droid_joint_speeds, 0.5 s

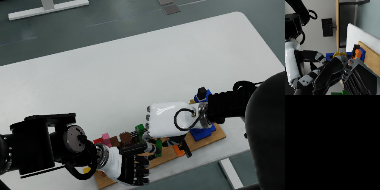R joints 73 -28 14 110 -106 28 -11, 304 46 170, -27 28 -92, 41 90 16, 14, tips -46 127 177, -52 167 196, -52 124 145, -72 130 134, -91 136 124. L joints -107 35 47 -106 -64 -9 24, 283 52 166, 24 -97 -1, 5 2 -100, 14, tips 52 117 185, 55 168 195, 55 125 144, 76 130 135, 96 133 126. Camera -14 172 858, 56 -15 -82, -26 -97 0

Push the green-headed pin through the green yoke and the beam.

[0.00, 0.00, 0.00, 0.00, 0.00, 0.00, 0.00, 0.59, -0.001, -0.008, 0.003, 0.002, 0.020, 0.002, 0.000, 0.000, 0.000, 0.000, 0.000, 0.000, 0.000, 0.000, 0.000, 0.00, 0.00, 0.00, 0.00, 0.00, 0.00, 0.00, 1.00, 0.000, 0.000, 0.000, 0.000, 0.000, 0.000, 0.000, 0.000, 0.000, 0.000, 0.000, 0.000, 0.000, 0.000, 0.000]
